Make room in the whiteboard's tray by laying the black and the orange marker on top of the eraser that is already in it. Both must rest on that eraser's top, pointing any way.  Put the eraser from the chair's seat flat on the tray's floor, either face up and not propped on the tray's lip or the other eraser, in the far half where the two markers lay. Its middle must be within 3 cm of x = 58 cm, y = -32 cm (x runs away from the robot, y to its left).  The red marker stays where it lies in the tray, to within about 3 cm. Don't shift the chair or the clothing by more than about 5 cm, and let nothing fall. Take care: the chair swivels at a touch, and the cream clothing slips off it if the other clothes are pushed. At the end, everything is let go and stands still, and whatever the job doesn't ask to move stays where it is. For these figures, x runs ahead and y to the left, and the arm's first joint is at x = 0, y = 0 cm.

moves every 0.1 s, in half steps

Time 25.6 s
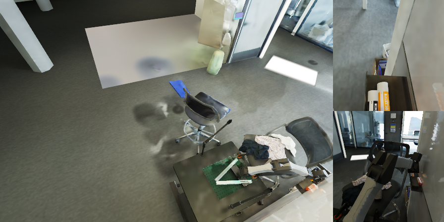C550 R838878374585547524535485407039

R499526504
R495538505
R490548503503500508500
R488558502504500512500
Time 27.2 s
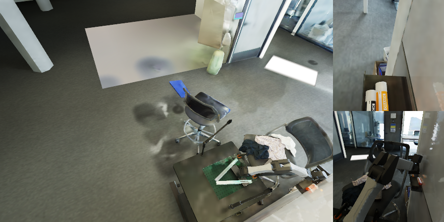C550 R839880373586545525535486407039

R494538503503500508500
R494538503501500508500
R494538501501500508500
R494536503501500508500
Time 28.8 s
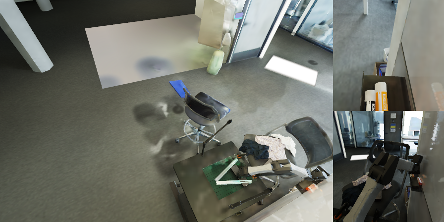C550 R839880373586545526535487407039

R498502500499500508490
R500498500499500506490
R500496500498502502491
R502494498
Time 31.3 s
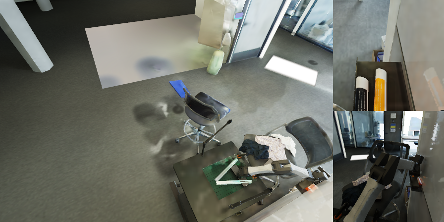C550 R837884370582553521531488406035

R495438531504492489500
R495440531504492489500
R497442533504490489500
R499442533504490489500
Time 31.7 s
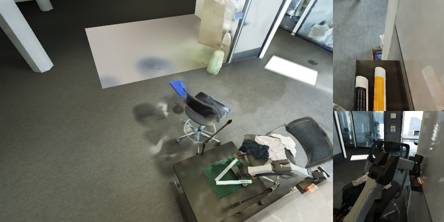C550 R835883369583553519530487406036

R503446532506490489500
R503454532507490491500
R503464532507490493500
R504478528505490495500
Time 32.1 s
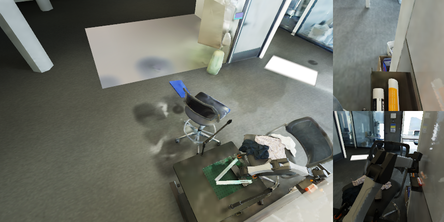C550 R835877376583549527536490407038

R507492495
R508498471495508497500
R508498471495508497500
R506498471495508497500
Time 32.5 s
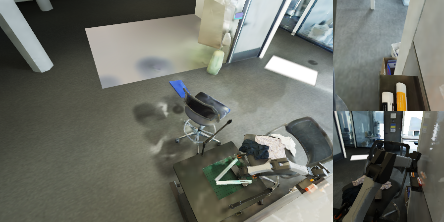C550 R835877378582549529538491408038

R506498475495506497500
R507498479495506497500
R505500481496506499500
R502504484496506501500
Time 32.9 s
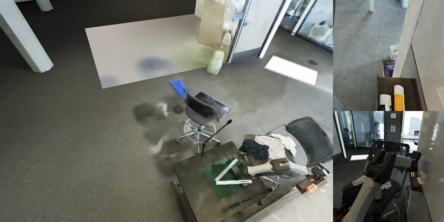C550 R836876377583548528537490408038

R502504484496506501500
R502504486
R500504488
R501502494
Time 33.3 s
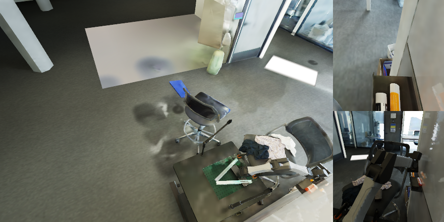C550 R836876375584548526535489407038

hold
hold
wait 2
R503506504504494501500
R503510504509490503500
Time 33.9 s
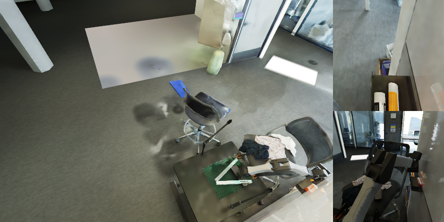C550 R836876375584548526535489407038

R504514501507492503500
R507522503507492503500
R505532507505492503500
R506532511505492505500
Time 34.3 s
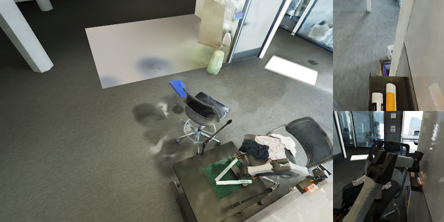C550 R836876374584548527536490407038

R503528510505494503500
R503522510505494503500
R503520510503494504500
R503520510505494503500
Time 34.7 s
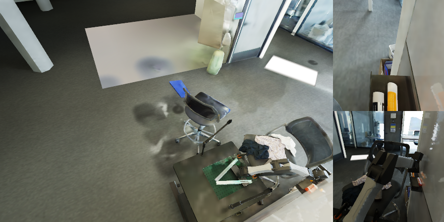C550 R836877374583548528537491408038

R503516508
R501512506
hold
hold
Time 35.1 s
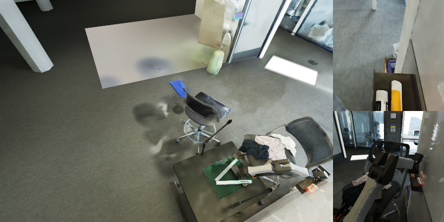C550 R837879375582549531539493408038

R500496498
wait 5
R502506498
R503510495
R503516495
R502520498
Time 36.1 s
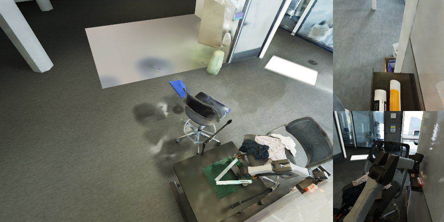C550 R837880375582549531539493408038

R502522498
R500526500
R498534500
R494544501
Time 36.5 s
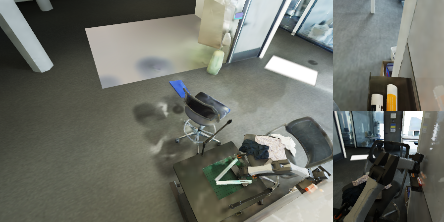C550 R838879374583546530538491408038

R492546501
R490546501501500506500
R488544502501500506500
R488542502501500506500
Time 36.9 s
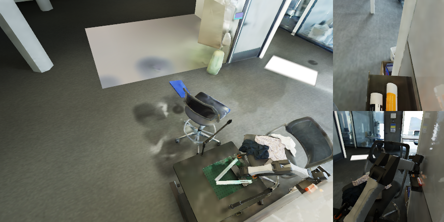C550 R839881374584546530538491408038

R488538502501500508500
R488534502501500506500
R490534501501500506500
R488534502501500508500
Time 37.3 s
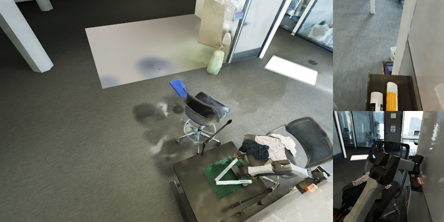C550 R838881374584546530538491408038

R488534502501500508500
R490532499499502508500
R490530498499502506500
R496518499
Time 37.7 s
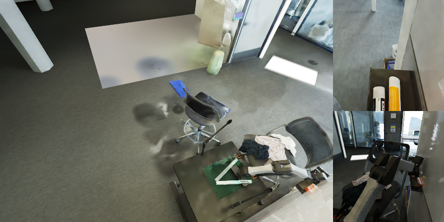C550 R838884374583547531539492408038

R496512501
R496512503
R496512501
R496512501
R496512501
R496512501
R496512501
R496512501
R496512501
R496512501
R496512501499502504484
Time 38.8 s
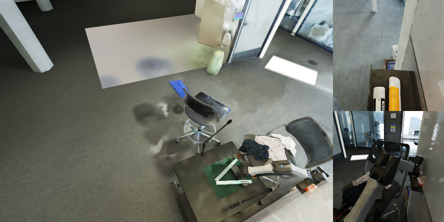C550 R837884375583547532539493408034

R496512501499502504484
R497510496498502502492
R499510496496504503493
R497510496496504503494
R499510496496504503494
R499510494496504503504
R499510494
R499510494
R499510494
R499510494
R499510494
R499510494
R499510492
R499510492
R499510492
R499510492
R499510492
R499510494
R499494496
R499480496
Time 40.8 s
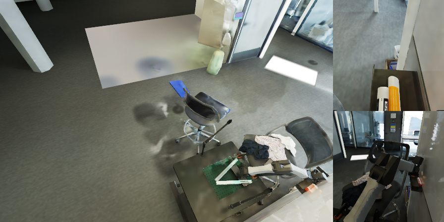C550 R837884375582547532540493409029

R501462496
R504442499
R502416502
R504392501501498492500
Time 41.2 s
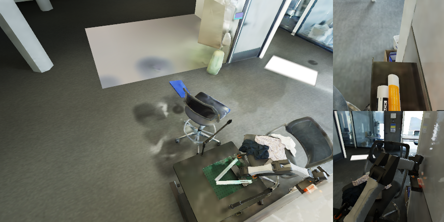C550 R835884374579555529537495407029

R507378503500498486500
R513364506501496480500
R517368508502494475500
R522372509502494471500
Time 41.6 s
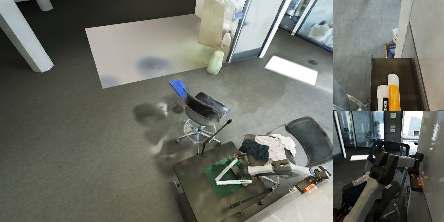C550 R833882373577558527536496407028

R520382511502494473500
R518386512502494473500
R518386512502494473500
R518386512502494473500
R516390512502494475500
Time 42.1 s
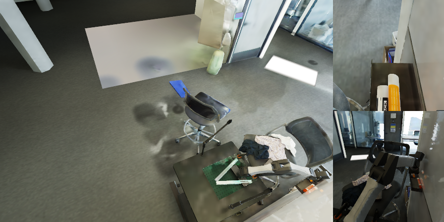C550 R834878374578556528537495407028

R512402510503494477500
R507432509502496486500
R503476506501498496500
R500514502
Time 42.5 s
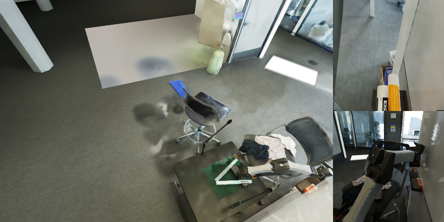C550 R836863375584546530538490408028

R496532501501500508500
R496532501501500508500
R496532501501500508500
R498530500501500506500
R498530500501500506500
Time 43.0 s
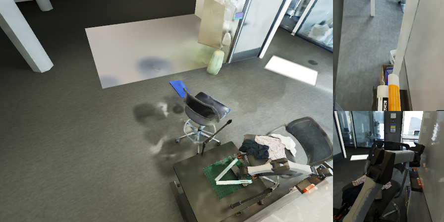C550 R836863375583546530538491408028

R498530500501500506500
R498528500
R500526500
R500520498
